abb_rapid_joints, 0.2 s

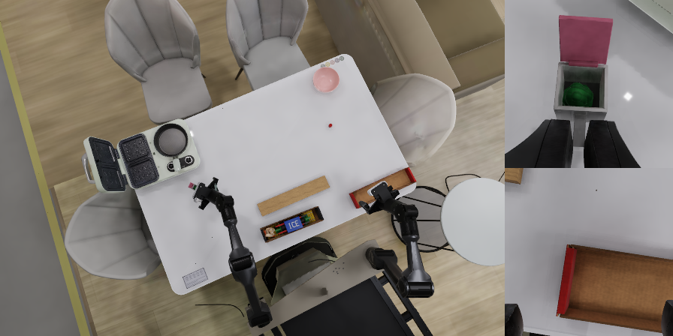R joints -24 67 -54 15 61 -38, 254 -349 162, 37 7 -93, 17 -99 0, 75. L joints -7 142 -122 39 47 -67, 600 317 53, 54 43 -73, 63 -78 1, 5. Camera 401 135 1497, 13 -5 -99, -42 -91 -1
T_ROB_R: MoveAbsJ [-23.7,67.3,-54.1,14.6,61.1,-37.6], vmax, fine, tool0;
T_ROB_R: g_MoveTo 74.7;
T_ROB_L: MoveAbsJ [-7.1,141.9,-121.8,38.8,47.0,-67.1], vmax, fine, tool0;
T_ROB_L: g_MoveTo 5.0;

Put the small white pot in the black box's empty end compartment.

T_ROB_R: g_MoveTo 75.9;
T_ROB_L: MoveAbsJ [-7.8,135.0,-117.4,36.7,46.1,-62.6], vmax, fine, tool0;
T_ROB_L: g_MoveTo 0.0;
